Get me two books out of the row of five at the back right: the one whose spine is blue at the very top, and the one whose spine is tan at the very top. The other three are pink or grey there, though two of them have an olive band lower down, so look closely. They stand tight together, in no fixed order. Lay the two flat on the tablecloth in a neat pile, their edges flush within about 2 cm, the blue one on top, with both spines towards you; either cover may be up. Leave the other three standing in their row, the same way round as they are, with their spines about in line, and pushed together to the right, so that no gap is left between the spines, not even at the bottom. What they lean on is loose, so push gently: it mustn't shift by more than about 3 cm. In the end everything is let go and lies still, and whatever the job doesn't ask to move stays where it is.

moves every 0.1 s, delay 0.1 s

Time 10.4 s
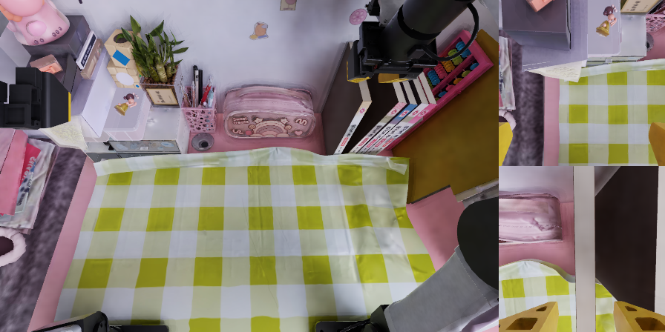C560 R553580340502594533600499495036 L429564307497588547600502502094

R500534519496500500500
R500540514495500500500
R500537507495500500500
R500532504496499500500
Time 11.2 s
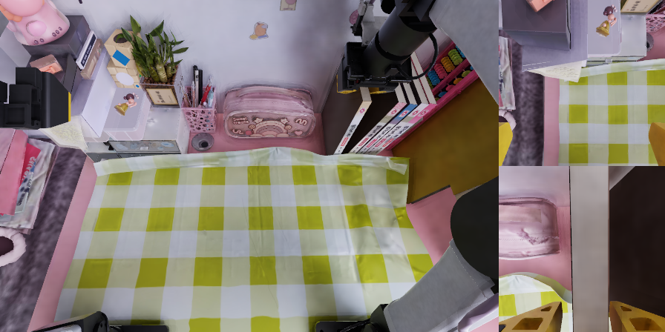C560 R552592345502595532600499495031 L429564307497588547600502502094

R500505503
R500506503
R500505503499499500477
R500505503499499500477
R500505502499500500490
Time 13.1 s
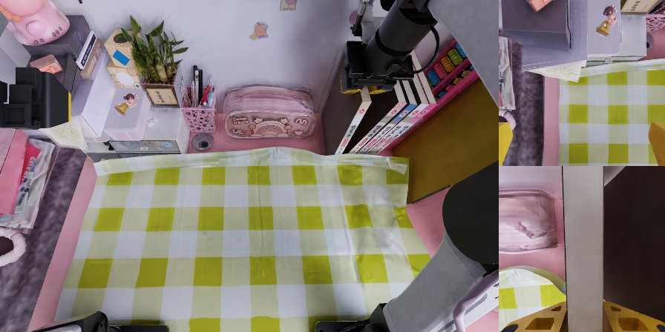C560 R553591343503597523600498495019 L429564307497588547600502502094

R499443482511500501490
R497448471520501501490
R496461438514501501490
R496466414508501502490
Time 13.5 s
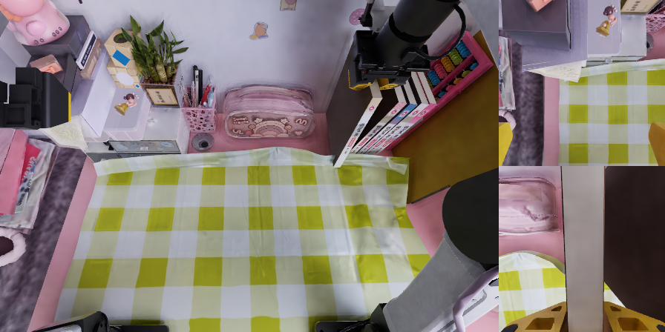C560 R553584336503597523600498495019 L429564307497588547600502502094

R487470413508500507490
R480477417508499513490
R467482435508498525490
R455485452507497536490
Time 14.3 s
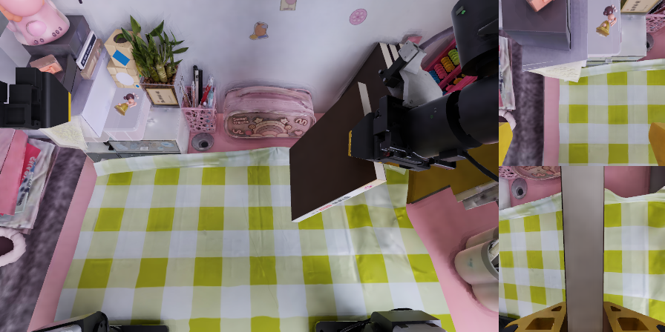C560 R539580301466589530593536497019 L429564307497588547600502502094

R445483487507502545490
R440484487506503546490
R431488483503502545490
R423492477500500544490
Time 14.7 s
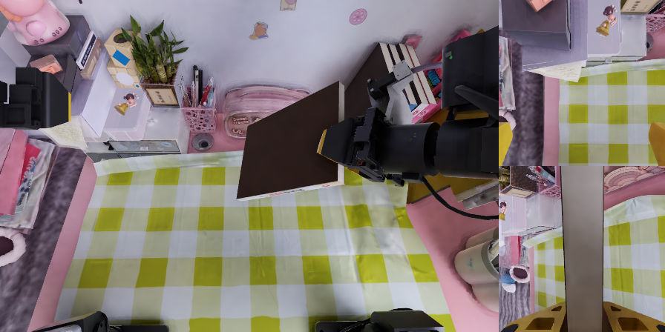C560 R526582304440567544574567499019 L429564307497588547600502502094

R421497471496497540490
R425502469493496536490
R435512470493495530490
R445519474494496525490
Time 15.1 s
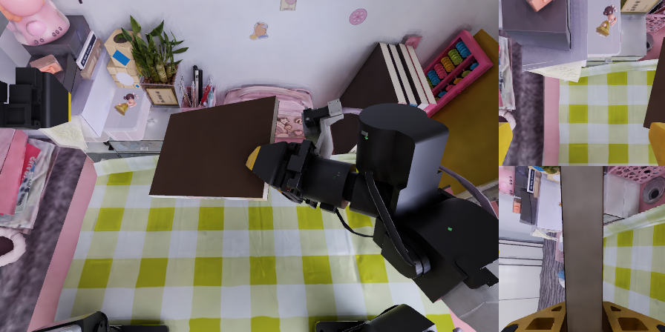C560 R498586298417536543544589510019 L429564307497588547600502502094

R464541480492497515490
R480559484490498507490
R495562487488499498490
R502555488487500493490
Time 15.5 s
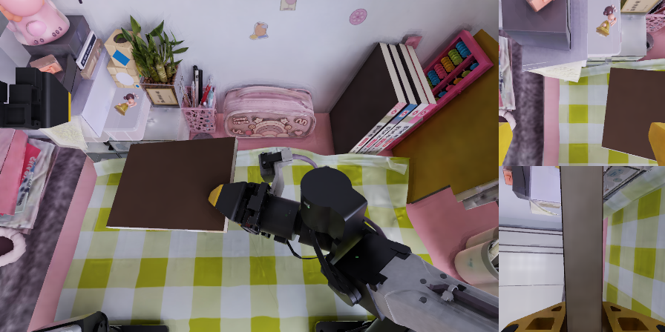C560 R486605291411528535532595504019 L429564307497588547600502502094

R501521492494500497490
R496493497502499503490
R494481499505498506490
R494481499505498506490
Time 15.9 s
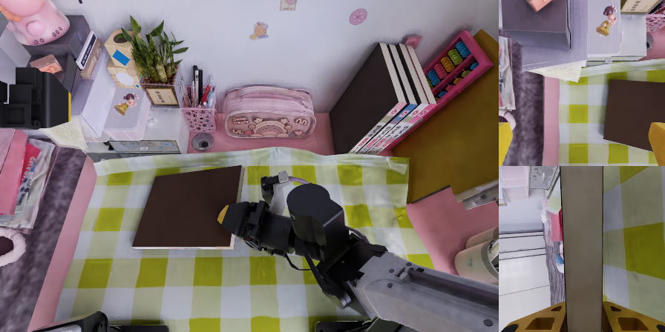C560 R488619289414541532540591492019 L429564307497588547600502502094

R494481499505498506490
R495481499505498506490
R496483499504498505490
R497486498503498504490
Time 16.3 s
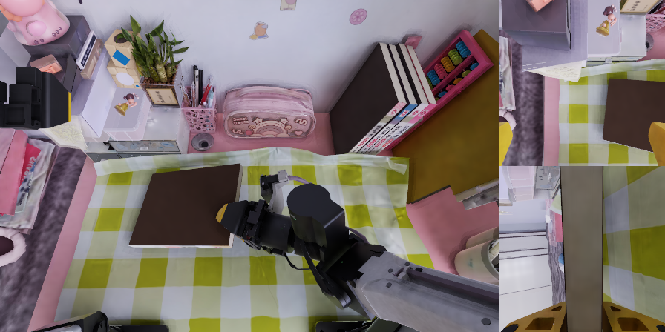C560 R487617289414538533538592493019 L429564307497588547600502502094

R497488498502498503490
R497492498
R498496499
R499498500
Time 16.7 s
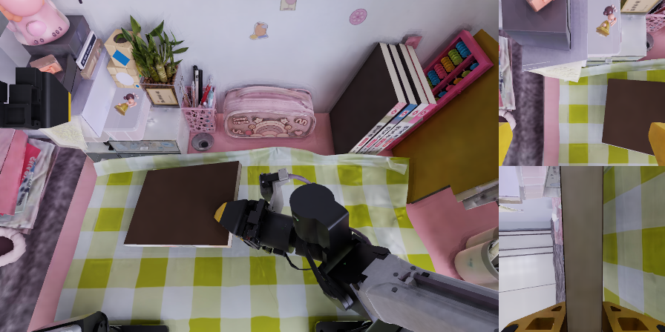C560 R487615289412535532536593495019 L429564307497588547600502502094

R499498501
R499498502
R499498502
R499498502
R499498502
R499498502
R499498502
R499498502
R499498502
R499498502
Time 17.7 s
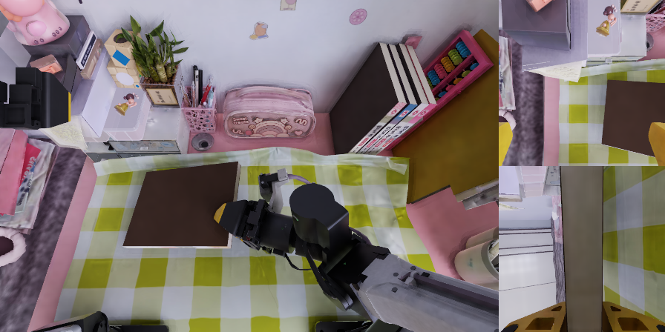C560 R486615288412535532536593495019 L429564307497588547600502502094

hold
hold
hold
hold
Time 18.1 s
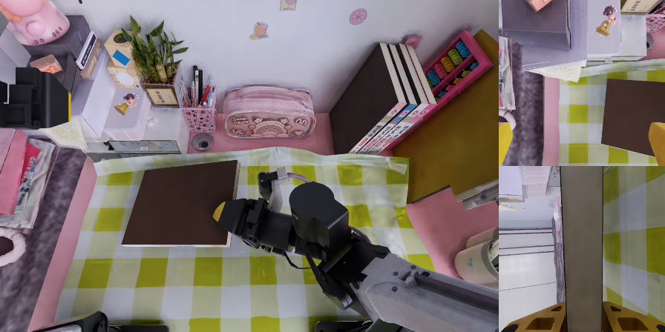C560 R486614289412535532535593496019 L429564307497588547600502502094

hold
R497499498505494504490
R494497495509487508490
R498517494505484505490
R505543494498484498490
R512557493490491490514
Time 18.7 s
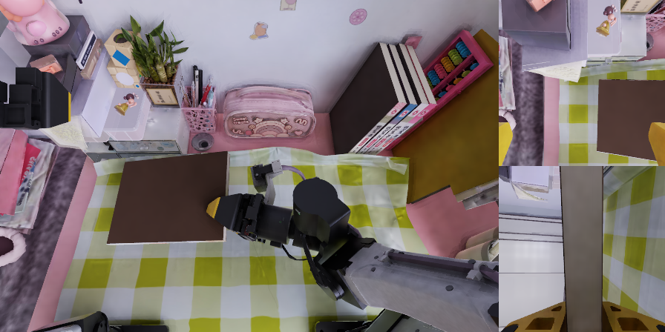C560 R483612290406524526526596508019 L429564307497588547600502502094

R515555492488497486507
R517548490494499477517
R521553489497499468511
R521537493506498468513
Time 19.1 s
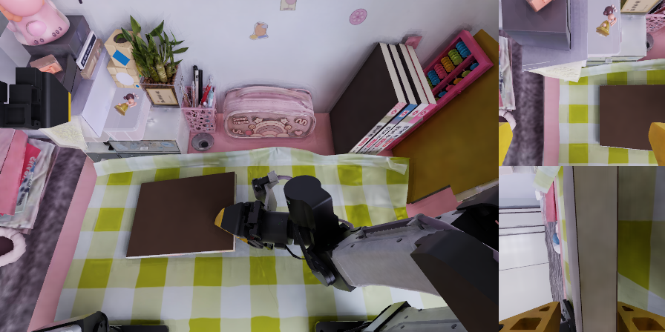C560 R487629288411544516543590494036 L429564307497588547600502502094

R516518501514496473507
R516508505514497483505
R518505506511497490500
R520503507507500494500
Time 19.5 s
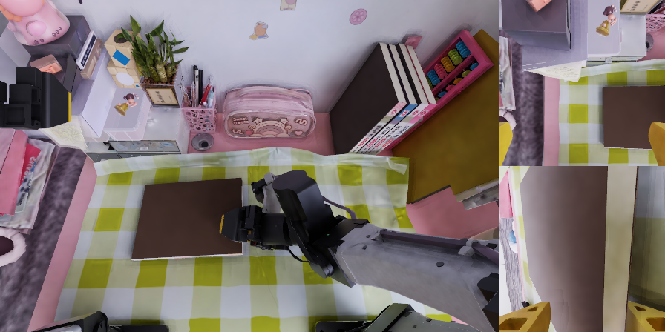C560 R491633288422561516562578503047 L429564307497588547600502502094

R520502509505502495500
R515503505504502497500
R510506500502501497500
R509509497500500497500
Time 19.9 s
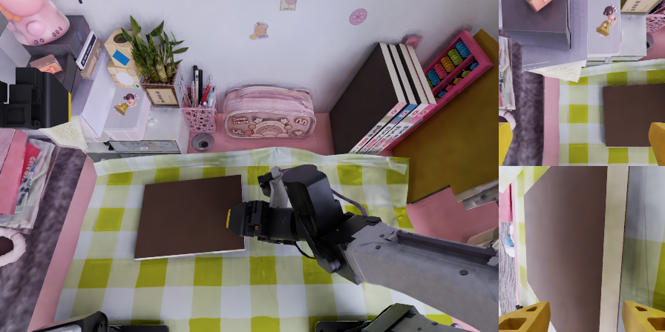C560 R494631291424561521564577507048 L429564307497588547600502502094

R509509496499501497500
R508509496499501497500
R508509496498501497500
R508510495498501497500
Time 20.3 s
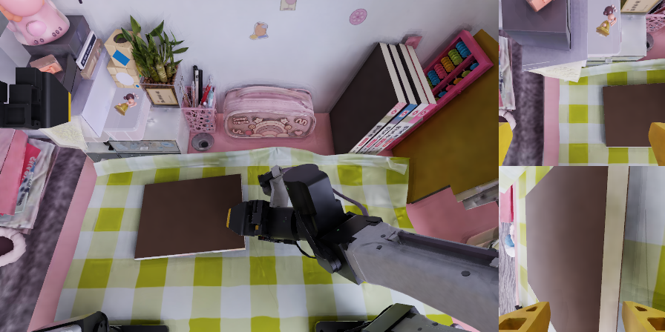C560 R494631291424561521564577508048 L429564307497588547600502502094

R507509495498501497500
R505508494498500498500
R505509494498500498500
R505510494497500497500
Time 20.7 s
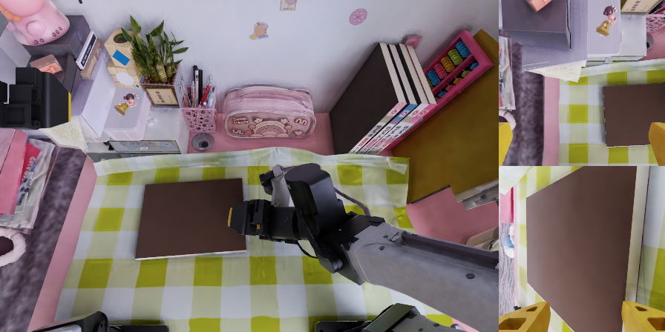C560 R495631292424561522564576509048 L429564307497588547600502502094

R503508496497500498500
R502505498
R501504499
R501504499
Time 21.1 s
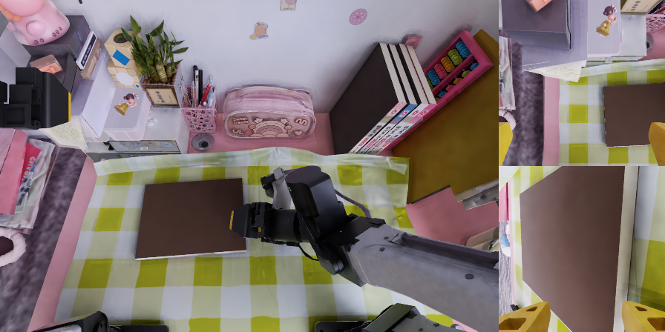C560 R496632291425562521565576508048 L429564307497588547600502502094

R501504499
R501503499
R500502499
hold
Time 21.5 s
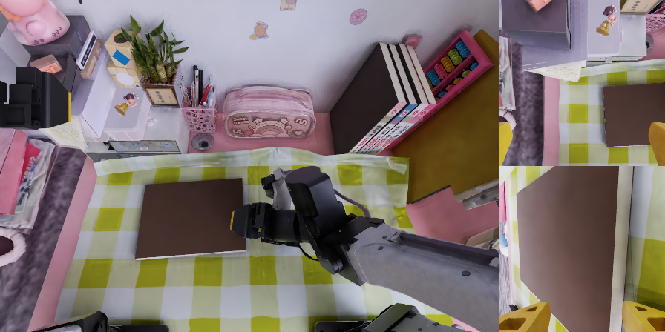C560 R496633290425563521565575507048 L429564307497588547600502502094

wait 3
R510497489494498497500
R521494479489495493500
R529468489495495494489
R500500500500500500500
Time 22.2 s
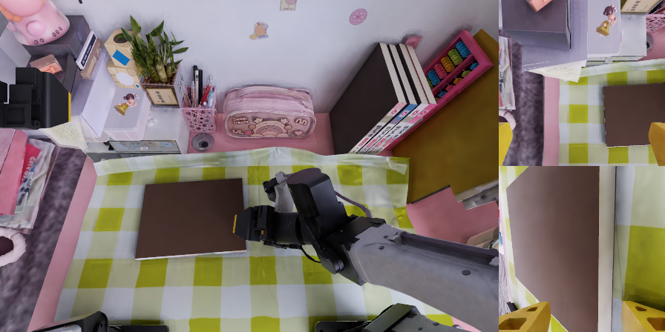C560 R500635287429569514569572499045 L429564307497588547600502502094

R500500500500500500506
R498510493493500497510
R509510484488502494505
hold
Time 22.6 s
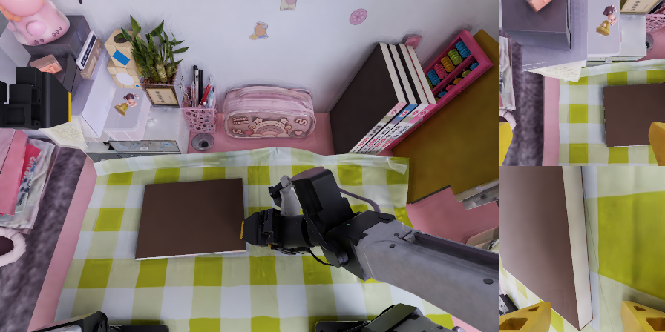C560 R502636285431571510571570498046 L429564307497588547600502502094

hold
hold
R507489503498502499480
R512477505499501499480
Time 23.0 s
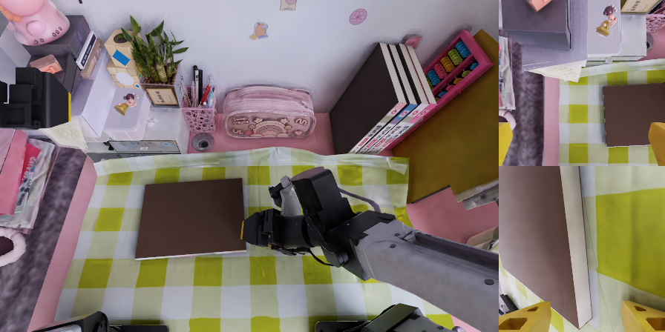C560 R503636284432573508573569495042 L429564307497588547600502502094

R522457509502499499500
R527437515506496499506
R536433521512493494506
R541437527517490490500
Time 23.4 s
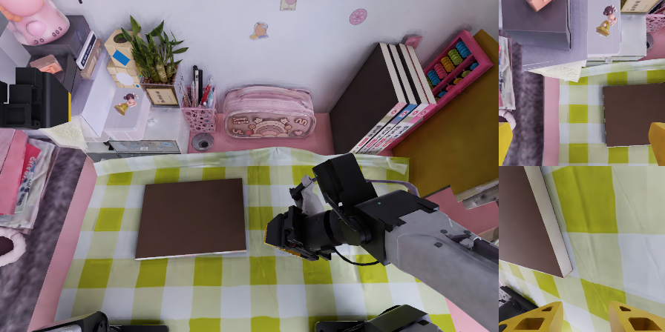C560 R514627280440580499579559481031 L429564307497588547600502502094

R545441538523491485500
R548443546526493482500
R551444548525495480495
R554446546522496478495
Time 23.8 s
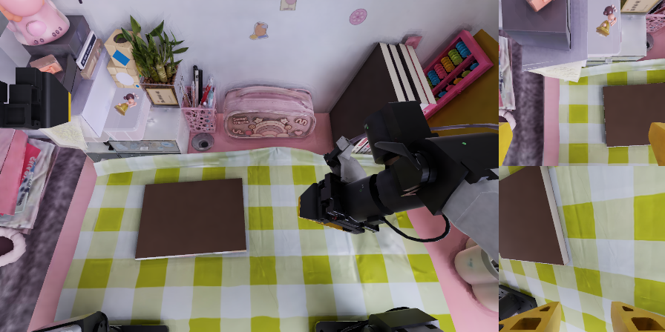C560 R529608289452587508587548490032 L429564307497588547600502502094

R555449544520497477495
R556449542519498476500
R558450543517499476500
R559451544515500477500
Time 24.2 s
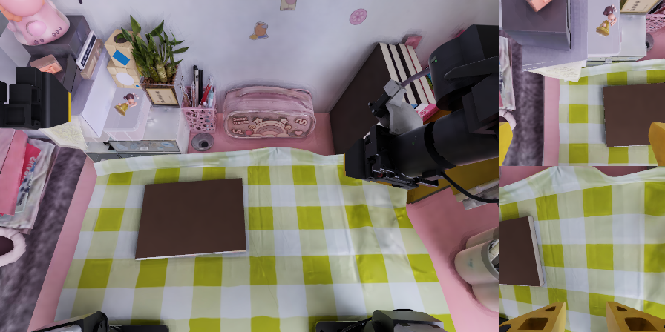C560 R546592302472593524595530496026 L429564307497588547600502502094

R557462550510501479500
R554472555505501481500
R547488560500501485500
R542498561497501488500
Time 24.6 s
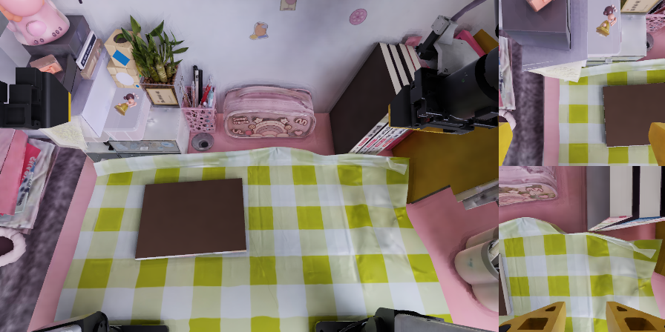C560 R563581318491595531599511495026 L429564307497588547600502502094

R531500551499500492500
R522498541502500495500
R513493523504500497500
R508491513505500497500
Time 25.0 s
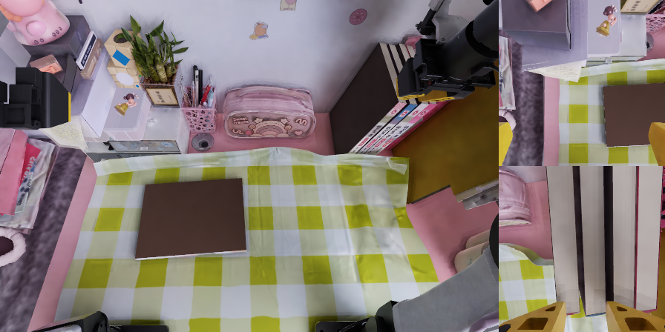C560 R572583333497597526600505493026 L429564307497588547600502502094

R505492507504499498500
R504492507504499498500
R504492507504499499500
R504493507504499499500
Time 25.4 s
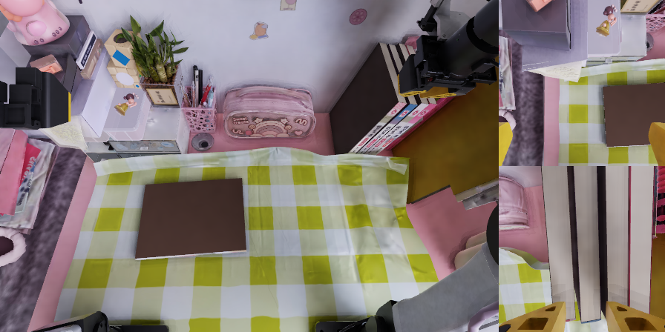C560 R572583334498596527600504493026 L429564307497588547600502502094

R503495505
R502498504
R501499503
R501500502
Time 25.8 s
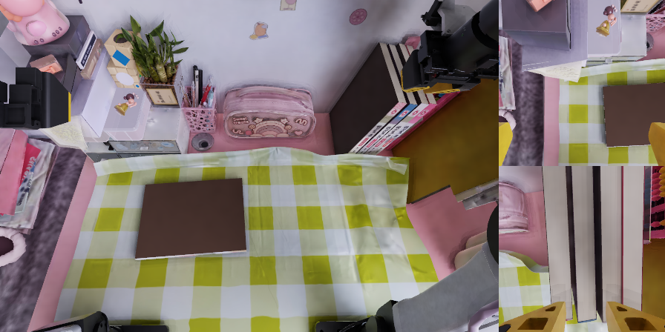C560 R573581335499596529600503494026 L429564307497588547600502502094

hold
hold
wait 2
R499506506500500500474
R499511511500500500474
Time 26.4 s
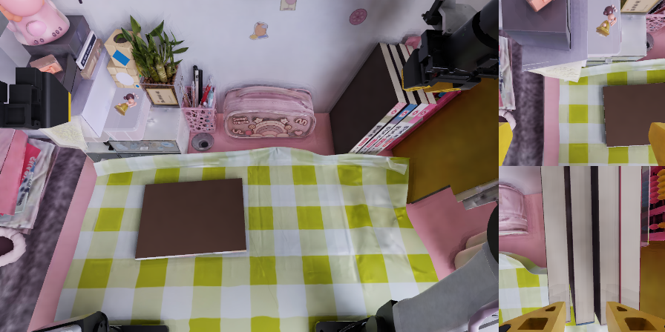C560 R574581336499595530600503494016 L429564307497588547600502502094

R497516511499500500494
R495518507
R493519500497500501500
R493522495496500501500
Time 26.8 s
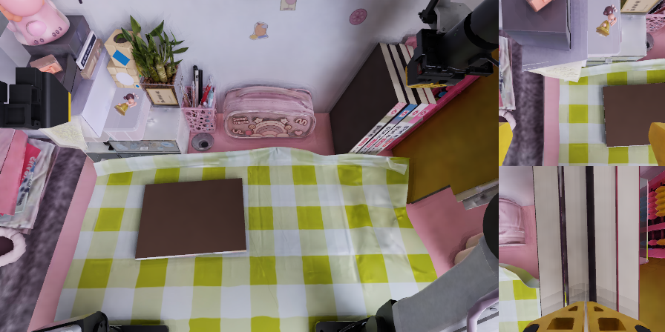C560 R574584340500595533600502494000 L429564307497588547600502502094

R490528490496500501500
R487536484495500501500
R485545478493500502500
R484553473489500503500
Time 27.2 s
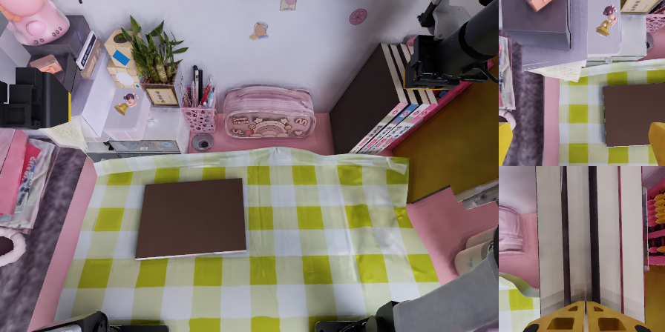C560 R575585341502591541600501494000 L429564307497588547600502502094

R484552466487500504500
R484551460486500504500
R485548455488501504500
R485548452490502505500
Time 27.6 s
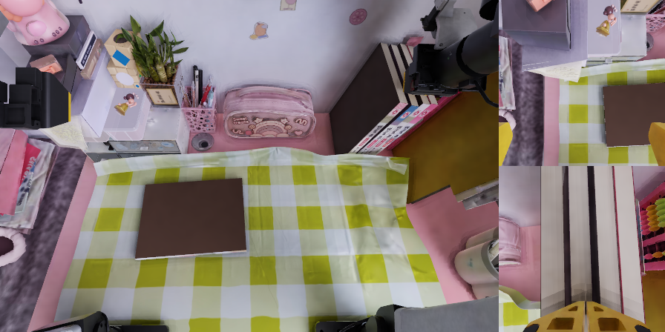C560 R574584338506585553600498493000 L429564307497588547600502502094

R485548452492502508500
R486549454493501511500
R485549455494500513500
R482550456495499515500
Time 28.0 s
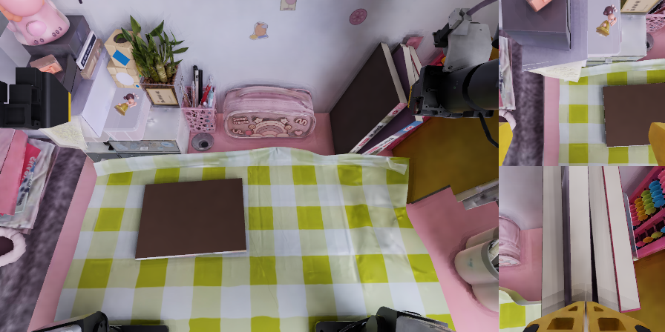C560 R574584330508576564599499490000 L429564307497588547600502502094

R481551456495499515500
R481551457496498515500
R481550459497497515500
R480547461498496515500
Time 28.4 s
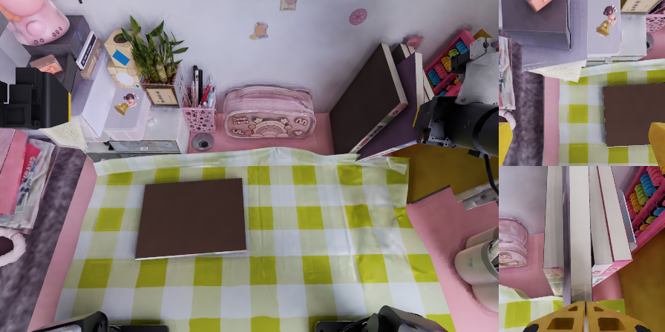C560 R574584322506567574599504489000 L429564307497588547600502502094

R480547462499496515500
R480546463500495515500
R483533470497495514500
R485520478494494513500
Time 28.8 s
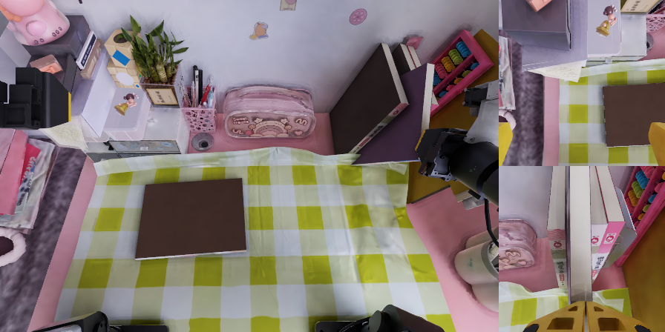C560 R574587313502557582599511490000 L429564307497588547600502502094

R488506481493495510500
R490494481494495507500
R492491485498495505522
R494486491502496502522
